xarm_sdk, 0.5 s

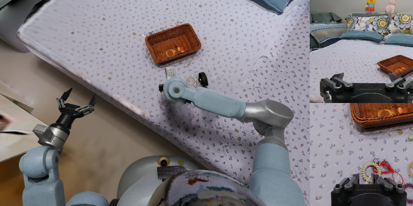R 517 -30 54, 45 5 -89, 13 -99 1, 28. L 419 318 264, 92 -29 -26, -29 -96 3, 104. Camera 123 46 926, 33 -2 -94, -5 -100 0
right.set_servo_cartesian([516.9, -30.3, 53.5, 179.6, -26.8, 7.7])
right.set_gripper_position(227)
left.set_servo_cartesian([419.0, 317.9, 263.8, 173.8, -74.7, -11.0])
left.set_gripper_position(850)

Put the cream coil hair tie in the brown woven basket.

right.set_servo_cartesian([520.3, -27.2, 42.0, 179.8, -26.6, 7.5])
right.set_gripper_position(219)
